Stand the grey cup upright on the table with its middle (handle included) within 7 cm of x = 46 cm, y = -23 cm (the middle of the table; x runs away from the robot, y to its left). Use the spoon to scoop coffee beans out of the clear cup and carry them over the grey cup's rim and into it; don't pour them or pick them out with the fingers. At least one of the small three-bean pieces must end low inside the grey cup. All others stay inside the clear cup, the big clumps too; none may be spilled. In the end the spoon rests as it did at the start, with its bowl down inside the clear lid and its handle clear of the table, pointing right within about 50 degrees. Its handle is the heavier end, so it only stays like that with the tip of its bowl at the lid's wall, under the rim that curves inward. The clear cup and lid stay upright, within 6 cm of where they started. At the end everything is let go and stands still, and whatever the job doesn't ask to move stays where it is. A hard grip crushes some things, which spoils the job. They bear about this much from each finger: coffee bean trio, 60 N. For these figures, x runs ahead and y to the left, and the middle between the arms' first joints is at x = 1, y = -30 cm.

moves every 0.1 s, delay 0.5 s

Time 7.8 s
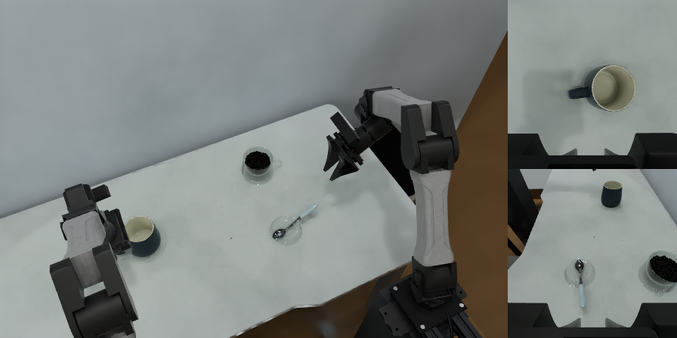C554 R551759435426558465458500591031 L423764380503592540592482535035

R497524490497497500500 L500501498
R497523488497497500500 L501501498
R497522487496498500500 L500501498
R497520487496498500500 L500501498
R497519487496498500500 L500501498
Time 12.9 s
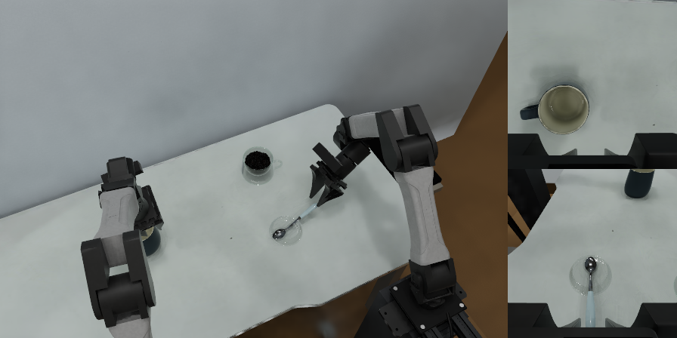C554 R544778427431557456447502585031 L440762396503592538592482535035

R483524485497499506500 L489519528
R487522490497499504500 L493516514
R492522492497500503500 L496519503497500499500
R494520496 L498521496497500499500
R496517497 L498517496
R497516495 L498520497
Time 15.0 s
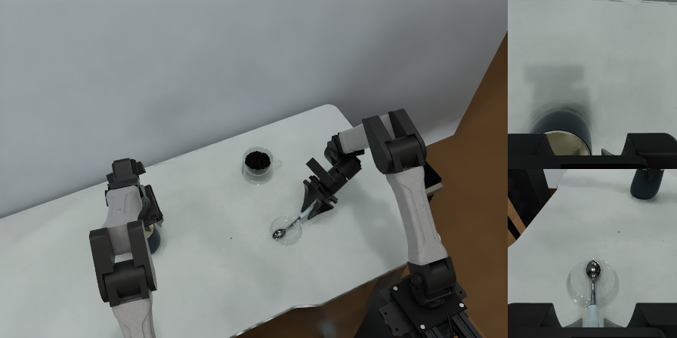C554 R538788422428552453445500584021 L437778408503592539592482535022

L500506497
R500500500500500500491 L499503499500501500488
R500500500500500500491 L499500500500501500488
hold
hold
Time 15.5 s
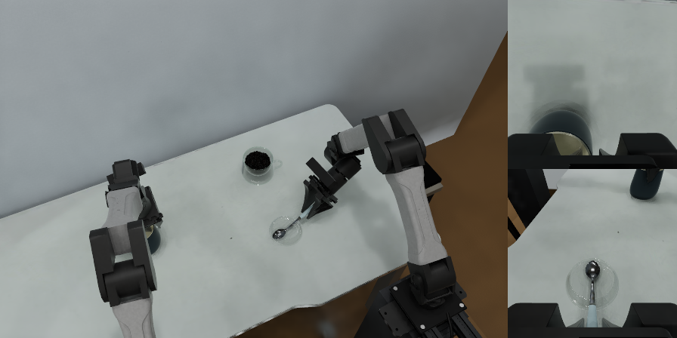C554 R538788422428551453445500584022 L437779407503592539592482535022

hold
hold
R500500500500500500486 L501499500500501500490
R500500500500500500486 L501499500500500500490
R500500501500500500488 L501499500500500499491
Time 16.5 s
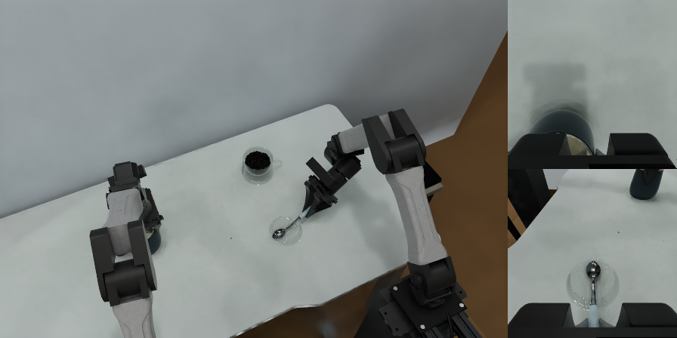C554 R538788422428551453445501584012 L437781407503592539592483534010

hold
R504492504501501500490 L501490500
R507483509503501500490 L501481500
R508474510503501500490 L508466501
R509465512504502499490 L513453503501498501491
R509456515506502500490 L524454508503497502491
R508451515506502500490 L534456514506495503491
R509451512505501500490 L544458518508495504491
R507464508504501499490 L532459518509495504491
R508470508504504499490 L530462516509494504491
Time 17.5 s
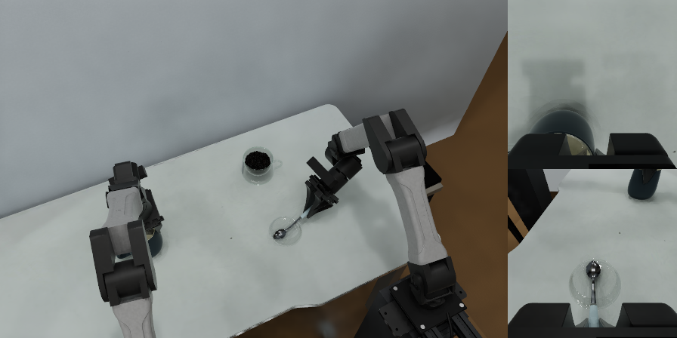C554 R539786422428551452446503584012 L438780404506594535592482534010

R508473510506508498490 L528466515509492504491
R510472511506511498490 L530468515509490504491
R508476512506510498490 L520468516509491504491
R506478517508513497490 L527466519510492504491
R506481518509517496490 L532466520511492504491
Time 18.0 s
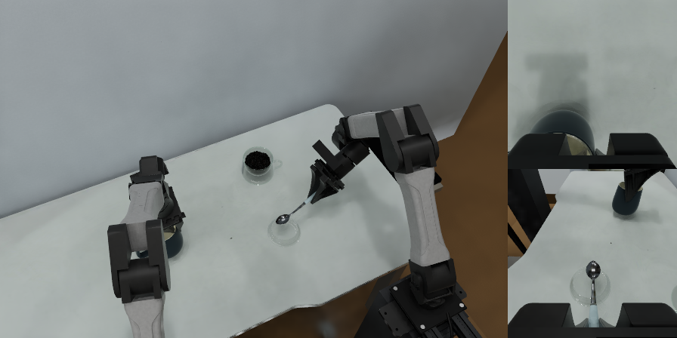C554 R541773425427551456448501586012 L454777404507595531592482535010

R505484515508515497490 L523466520511493504491
R505481521510518496490 L517472520511494503491
R504481526511521495490 L509478520511494503491
R505479525512524494490 L501484520511494503491
R503475528513526494490 L496490519511495503491
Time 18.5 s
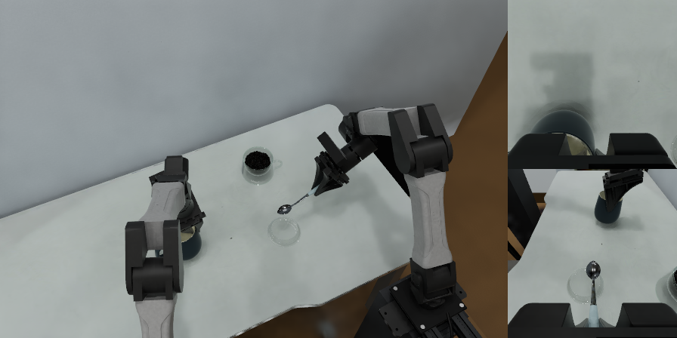C554 R543766426423554466458499591012 L466778404504596529590484540010

R500473531514527494490 L495495516509496503491
R498474531514527495490 L496498513508497503491
R496475529514528495490 L496500513508497503491
R496475529513528495490 L496503513507497503491
R496475529513529495490 L495501512506497503491
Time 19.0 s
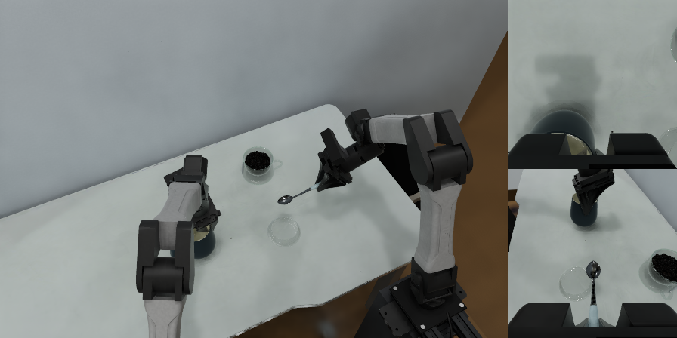C554 R545761428421560486479496598012 L474778405503595531589484542010

R496473530514530495490 L495500511506497503491
R497473529514530496490 L495499509505497503491
R497473528514531496490 L496499508504497503491
R494475530515530495490 L496499507504497503491
R490477531516529495490 L496499507504497503491
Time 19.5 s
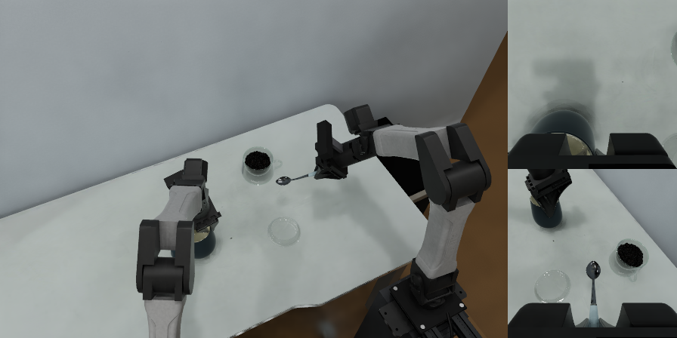C554 R543755434426566515507486599012 L473780407502594534589483542010

R482485531517520493490 L496499506503497502491
R476491534518512492490 L497499503502498502491
R481496530515508493490 L498498501
R486501523513504494490 L499498500
R490500519512501495490 L499498499
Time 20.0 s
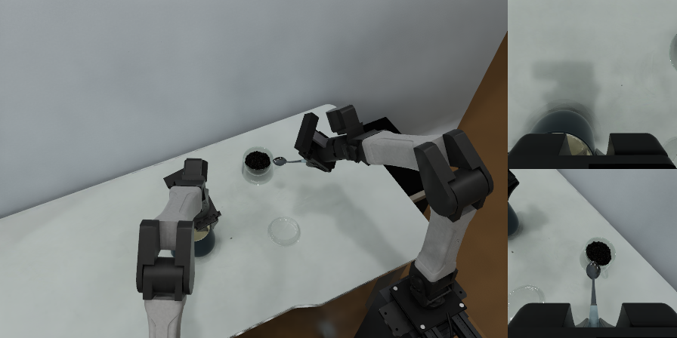C554 R538750440441569542533472590012 L473780408501593536589482542009

R487498519511499496490 L500498499
R488496518511499496490 L500498499
R489495516510499498490 L500498499
R491495512509499499490 L500498499
R493496511507500500490 L500498499
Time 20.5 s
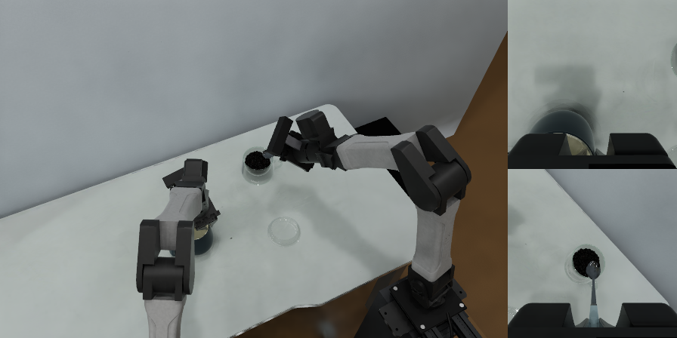C554 R529753446451568555536459584012 L472781409499592539588483544009

R495496511507501500490 L500498499
R495497510506501501490 L500498499
R494498509506501501490 L501498499
R495496509506501501490 L500498499
R496494508505501501490 L500498499
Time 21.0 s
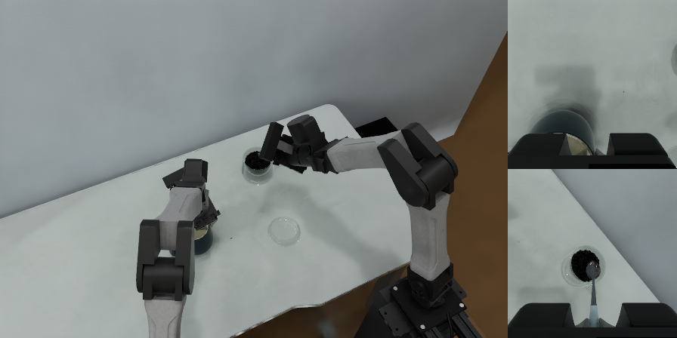C554 R526757448453568557533453582012 L472781409499592539588483544009

R498492508505501501490 L500498499
R498492507505501501490 L501498499
R498492507505501500490 L500498499
R499492507505501500490 L500498499
R499493506504501500490 L500498499
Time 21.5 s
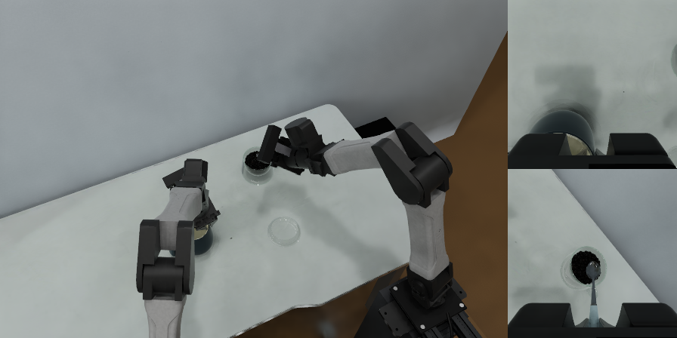C554 R524759449453567558533452582012 L472781409499592539588483544009

R499495505 L500498499
R499496503 L500498499
R499497502
R499498501
hold
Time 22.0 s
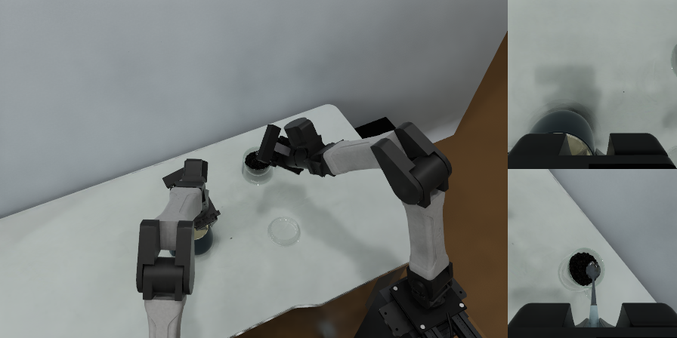C554 R524758450453565560533451580012 L472781409499592539588483544009

L501498501
L501498501
L501498501
L500498501
L500498502
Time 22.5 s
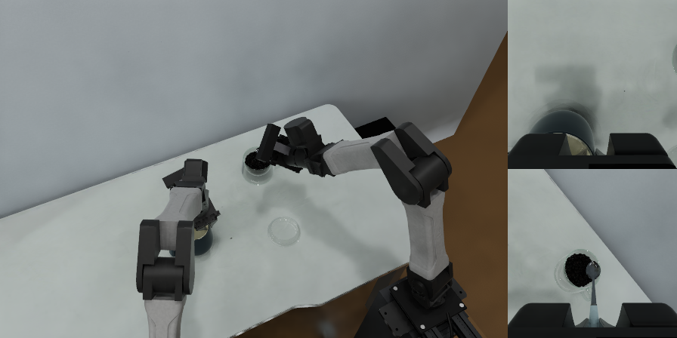C554 R524757451454564561534449579012 L472781409498592538588483544009

L500498502
L501498502
L501498502
L500499502
L500499502
L500499502
L501499502
L501499502
L501499502
R499507500 L500499502501500500525
R498514501 L500499502501500500525
R496521502 L500499502501500500523
R494524503
R494520503 L500502501
R494513504 L500502501
R494508505502499503490 L500502501
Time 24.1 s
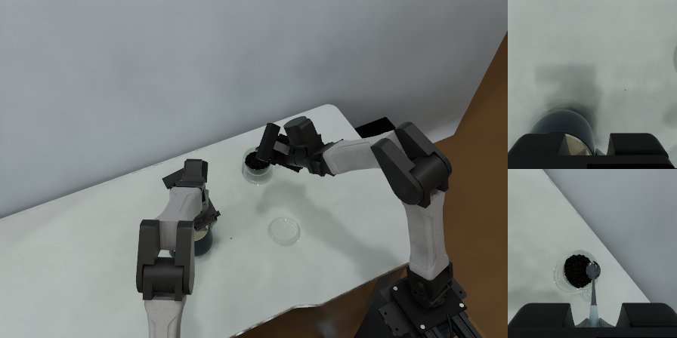C554 R524757451454564561534449579012 L472780409498593538588484544021

R495506506503500503490 L500502501
R495507505502500502490 L500502501
R497507504 L500502501
R497507503 L500502501
R496507503
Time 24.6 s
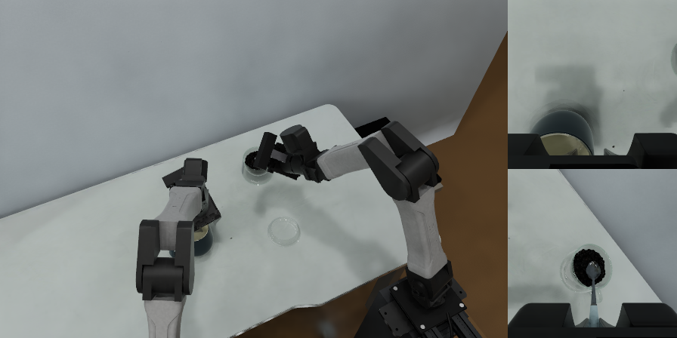C554 R523766451455566559532450580012 L472780409498592538588483544034

R497507502
R497506501 L500502500
R499505500 L500502499
R499505500 L500502499
R500505500 L500502499
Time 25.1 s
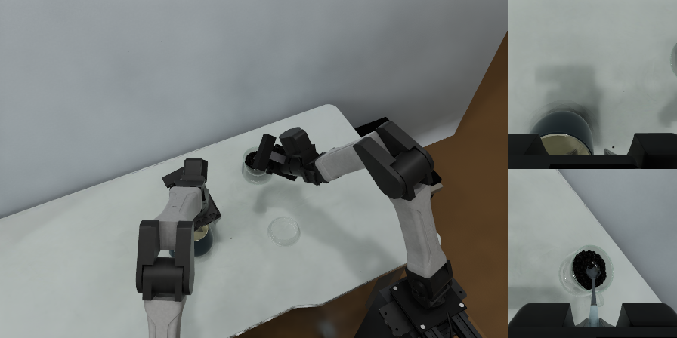C554 R522768452454565560533449580012 L472780409498592538588483544034

R500505500 L500502499
R500504499 L500502499
R501504499 L500502499
R501503498 L500502499
R501503498 L500502499
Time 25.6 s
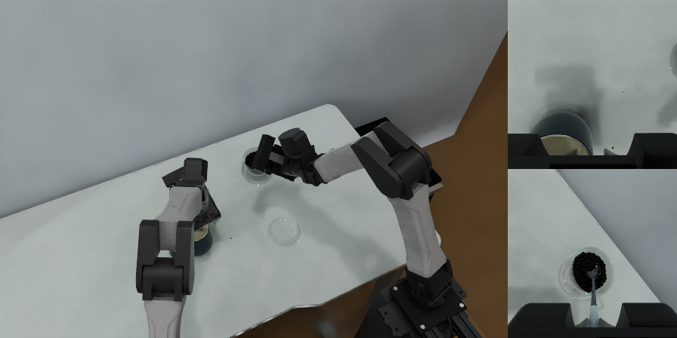C554 R521769452453564561533449579012 L472780409498592539588483544034

R501503498 L500502499
R501503498 L500502499
R501503498
R501503498
R501503498
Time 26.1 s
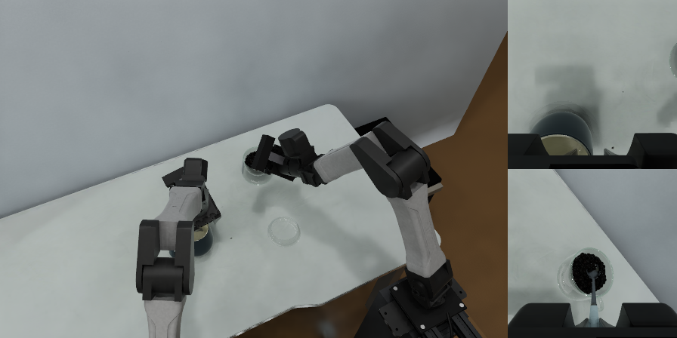C554 R521769453453564561533448579012 L472780409498592539588483544034

R501502498
R501502498
R501502498
R501502498
R502502498
R502502499
R502502499
R502502499
R502502499
R502502499
R502502499
R499502497500499500490 L500490499
R496502495 L500479499
R493502493500498500490 L499465499
R491501491500497500490 L499452500
R490501491500497500490 L492443496503501501500
R489501491500496500490 L485437490504502502500
R489501491499496501490 L483442488504503503500
R489501490499496501490 L477450482504504504500
R490501491499496501490 L472460476502504505500
R491501492499496501490 L469465470501504506500
R494501495 L477471480502504505500
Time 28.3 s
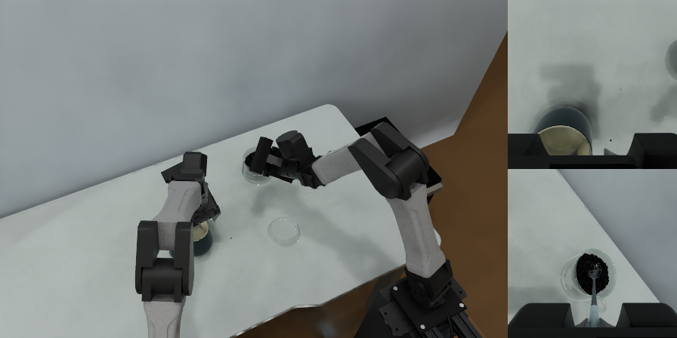C554 R520770452453564561532448579012 L472772408498593537589484544034

R495500496498501503490 L477467481503504505500
R496499497496504506490 L477463481504505506500
R495499497495507509490 L473460476504506506500
R495498498496506508490 L477465481504504505500
R495498498496507509490 L476465481504504505500
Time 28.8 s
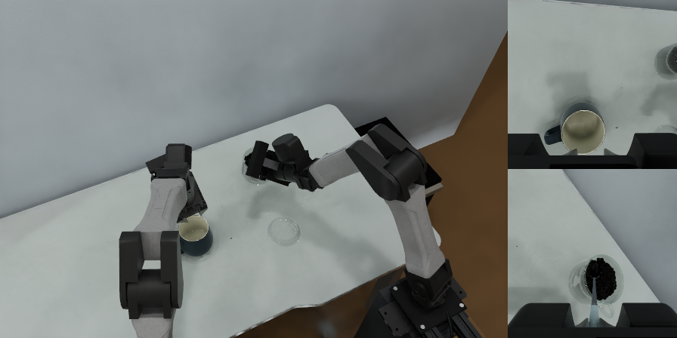C554 R517770449451564559529448580012 L464758403496591541591486540034

R495497499495508510490 L477466478503505505500
R494497499494509511490 L475465473502506506500
R495496500496507509490 L480470478502505505500
R495496500496507510490 L479468477503505505500
R495496501496508511490 L479468475502505505500
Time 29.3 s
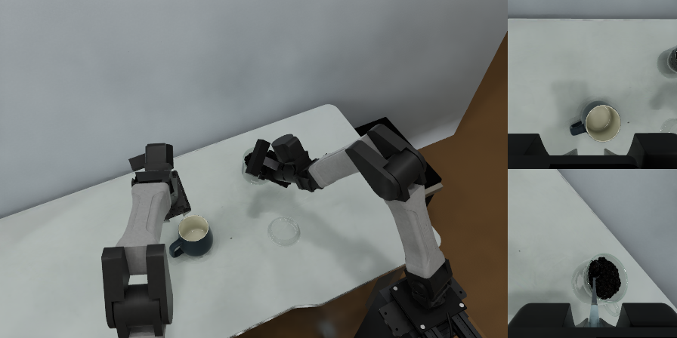C554 R516771448451565559536454581012 L455747397493589546593489535034

R494496500495509512490 L476467471502506505500
R494496500496507510490 L481472476502505504500
R494496500495508512490 L483473477502505503500
R493496500493510514490 L486474477501506503500
R492495500491513516490 L491482480500505502500
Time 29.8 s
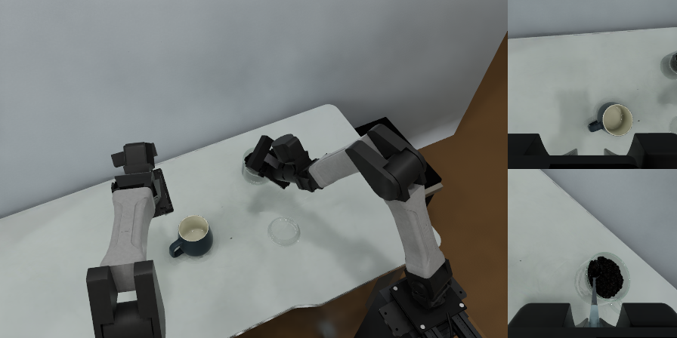C554 R516772447451564559547463580012 L446737392489586550595494530034

R491495499490514518490 L496486483500504501500
R491495500490515518490 L501491488
R491494500490515519490 L504495489
R491493501490515519490 L504495490
R491493501490515519490 L504495490
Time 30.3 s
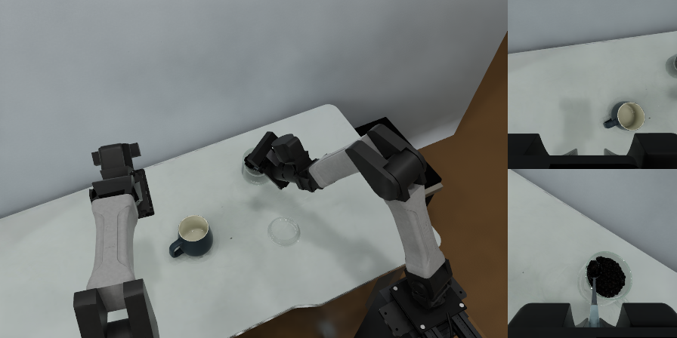C554 R515772446451563560559474576012 L437728386486583554596499527034

R493488504494511516490 L503494492
R495482508498507512490 L501494495
R497477511502504510490 L500497498
R498471514504503508490
R503471512508502509490 L499502500
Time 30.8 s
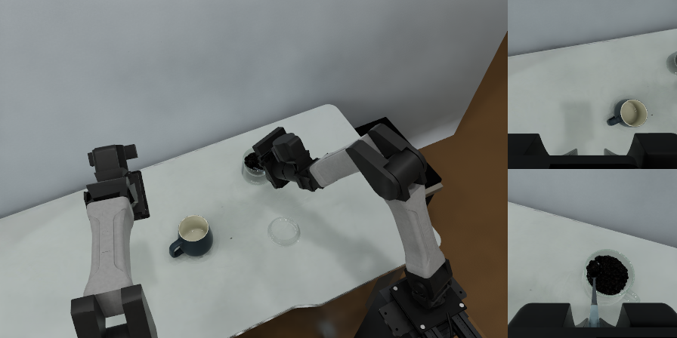C554 R513772445451563561575495566012 L436727384486583554597500525034

R506471510510501511490
R503470509510500510490
R501470510511500510490
R499469511512499510490
R501469510512499511490
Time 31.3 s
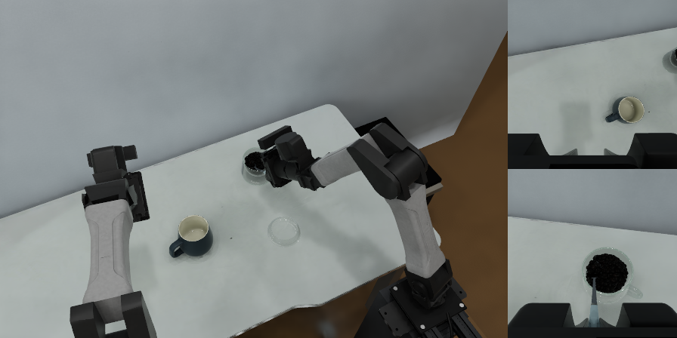C554 R513772444451563561580505559012 L437725382487583554597499524034

R502469511512499511490
R502468511513498510490
R501468511513498510490
R499468511512498509490
R496468513511499508490
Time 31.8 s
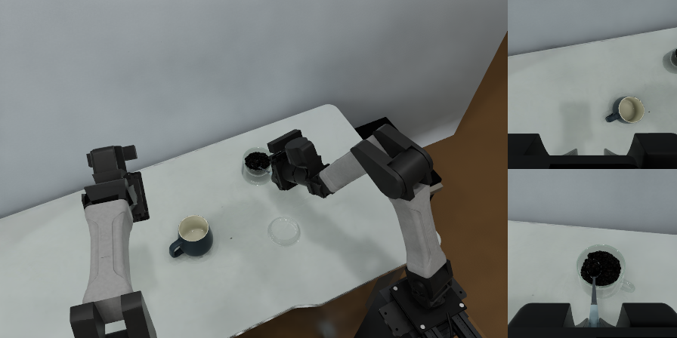C554 R517772443449558564581507559012 L437725382487583554597499524034

R495468513511499506490
R494468514510499506490
R494468514510499506490
R493468514510499506490
R494470513509500505490
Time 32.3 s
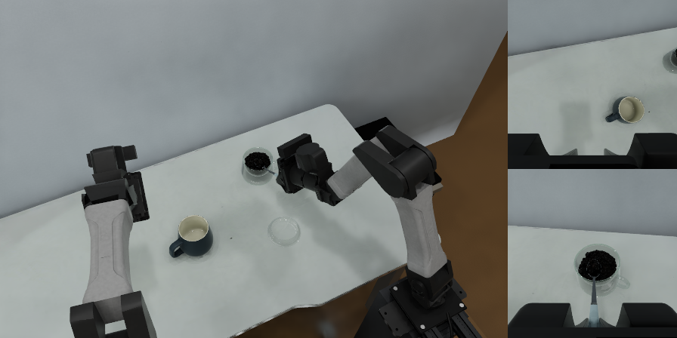C554 R520772442445552565580509560012 L437725382487583554597499524034

R495477510507500504490
R498488505504500502490
R500498502
R501503500
R501504499
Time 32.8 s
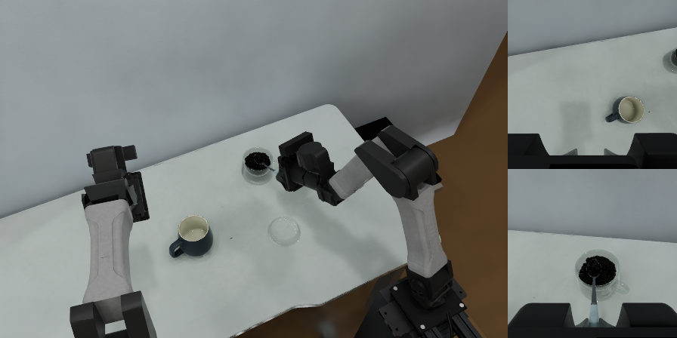C554 R520769444443548567579509560012 L437725382487583554597499524034

R501504499
R501504499
R501504499
R501503499
R501504499
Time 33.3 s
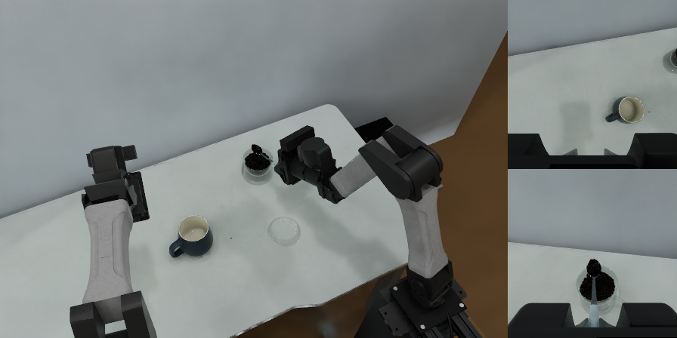C554 R519764446442542570579508561012 L437725382487583554597499524034

R501503499
R501504499
R501503499
R501503499
R501503499
R501503499
R501503499
R500503500
R500502500
R500502500
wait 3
R497499495500499500490
R494496491500497500490
R487491482500495501490
R483487474500492501490
R477481465501490501490
R474474462502489502490
R472473463503488503490
R473476463503488503490
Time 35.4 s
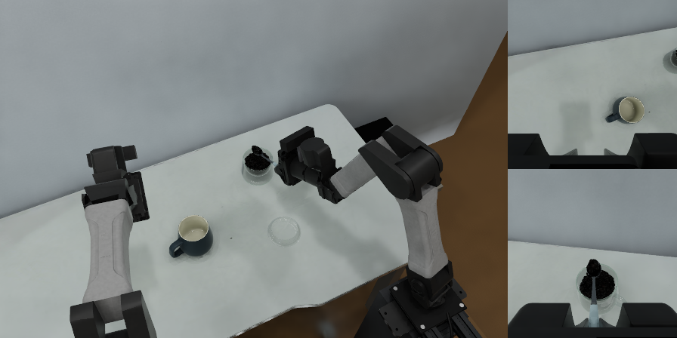C554 R519764445442543569579508561012 L437725383487583554597499524034

R475483462502488502490
R475488461501488501490
R474489461501488501490
R474489461501488502490
R474488462501488502490
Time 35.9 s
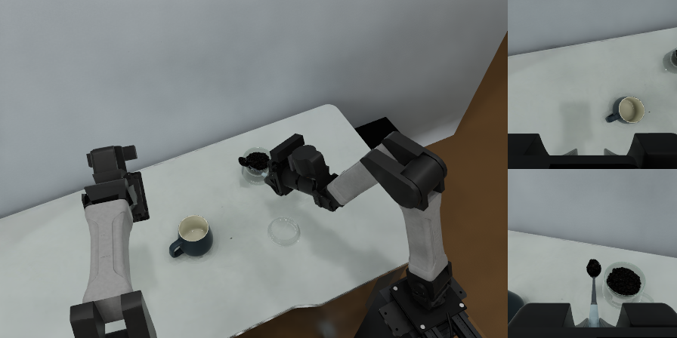C554 R510761434434543562571508570012 L437725383487583554597499524034

R474488462501488502490
R474487462502489502490
R473487463502489503490
R480486475502492503490
R482489480502493503490
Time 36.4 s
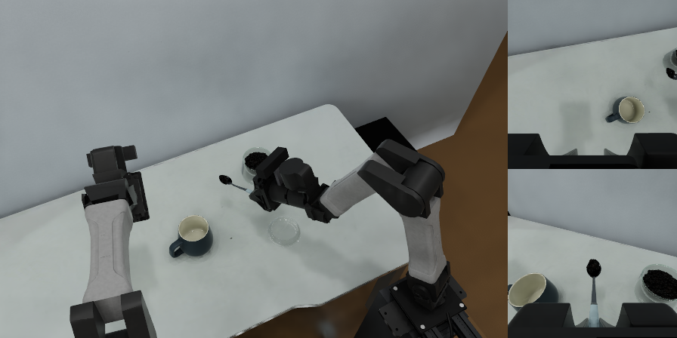C554 R500760420426543552560508579012 L437725383487583554597499524034

R482491482502494502490
R483492485502494502490
R483497486502495502490
R485502487502495501490
R488506490502496500490
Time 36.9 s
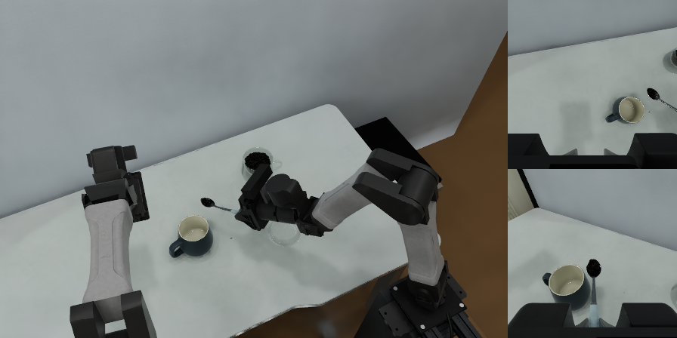C554 R492760405420544541549508587012 L437725383487583554597499524034

R488502492502496501490
R488495495503497503490
R488493496503497504490
R488494496503497504490
R487497495503497503490
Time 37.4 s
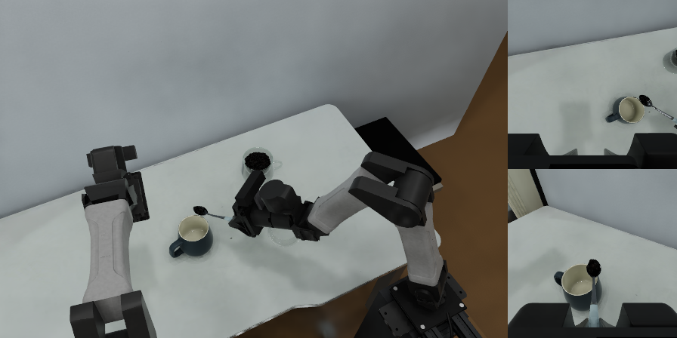C554 R488762401418545537545508589012 L437725383487583554597499524034

R486497494503497503490
R487494495503497504490
R489491497503498504490
R490489499504498504490
R491489500503499504490
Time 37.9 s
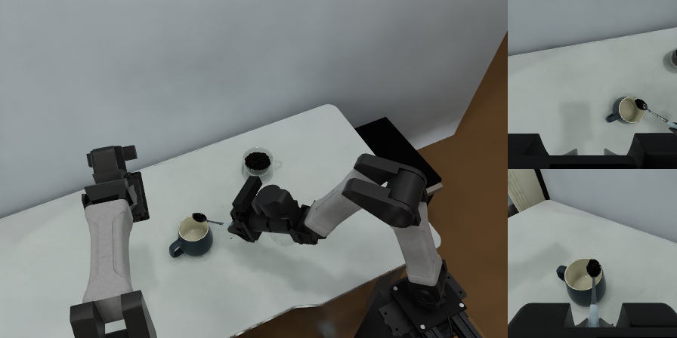C554 R487765399419546535543508590012 L437725383487583554597499524034

R490489500503499504490
R490489499503498504490
R491490499503499504490
R495493500502499503490
R498497500
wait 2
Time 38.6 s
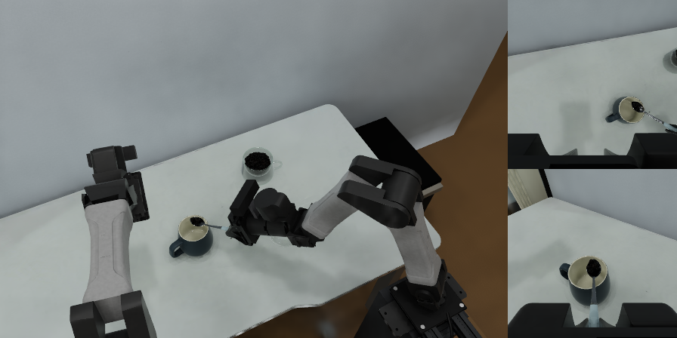C554 R486766397418546534541507591012 L437725383487583554597499524034

hold
hold
hold
hold
hold
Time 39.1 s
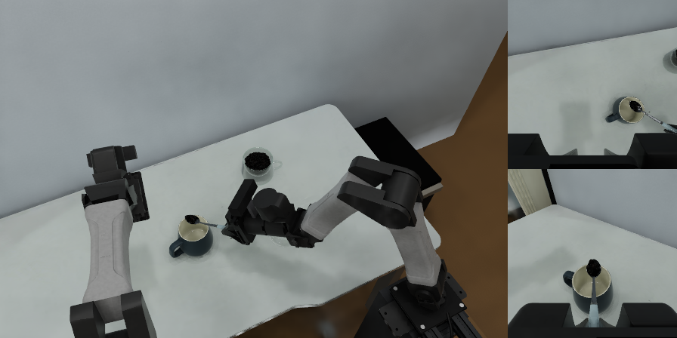C554 R484764397416543533540507592012 L437725383487583554597499524034

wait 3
R501506499
R501510499
R501515500504498497490
R502517501508496495490
R502515503514492494490
R501511505519490493490
R501505506522488492490
R501500507523488492490
R500497507524487492490
R501497507524487491490
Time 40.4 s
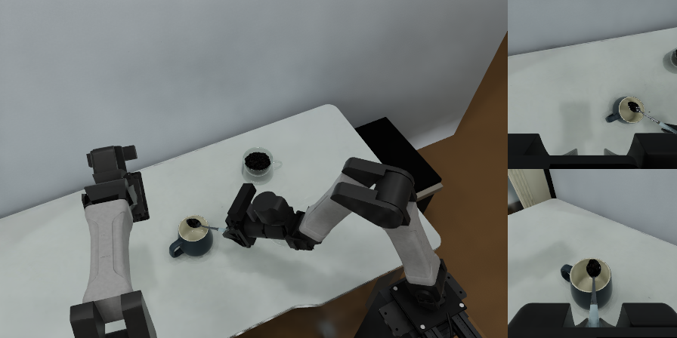C554 R484768397417545533538502593012 L437725383487583554597499524034

R501497507524487491490
R501498506524487490490
R501498506524487490490
R501498505524487490490
R501497505524487490490
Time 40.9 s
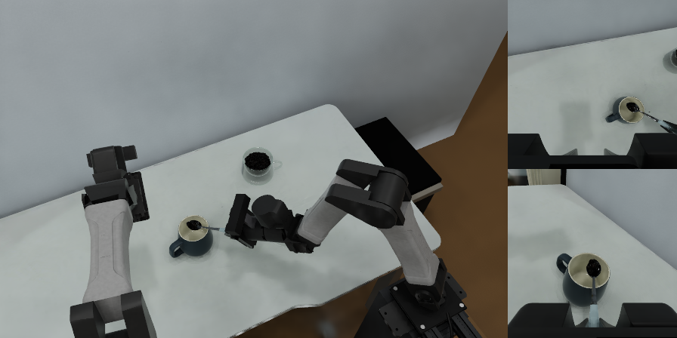C554 R485770400417544533524475594012 L437725383487583554597499524034

R501498505524487489490
R501498505524487489490
R502498505523488489490
R502499505523488488490
R502499504523488488490
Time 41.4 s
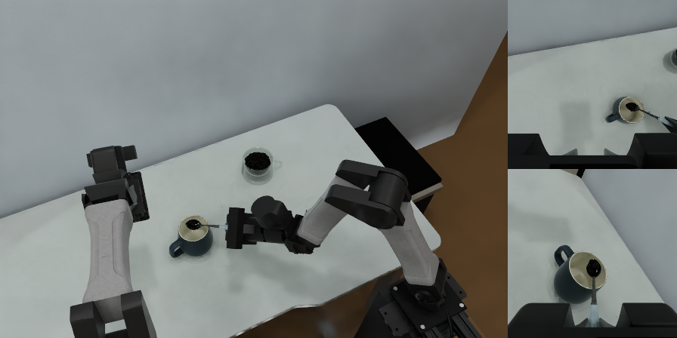C554 R485768402416544532505448585012 L437725383487583554597499524034

R502501502517491490490
R503503500510494493490
R503505499505497495490
R503506499502499496490
R503507498501499497490
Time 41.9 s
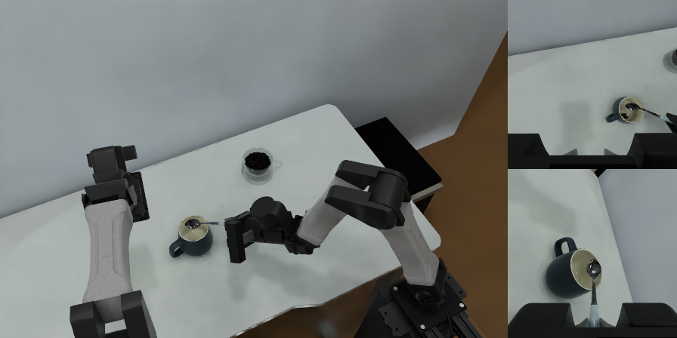C554 R485766405416544532486427567012 L437725383487583554597499524034

R504507498500500497490
R504507498
R503505498
R503504499
R503504499
